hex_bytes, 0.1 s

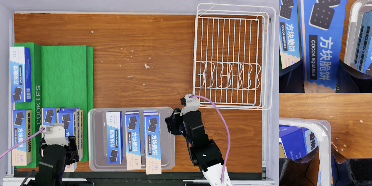R 121 865 -118, -37 82 44, 91 40 2, 17. L -258 769 -194, -9 87 49, 100 7 5, 52. Camera 971, 0 100 -2, 100 0 0

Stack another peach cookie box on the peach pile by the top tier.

800800800800800800FE58097548077EC8067EADDD
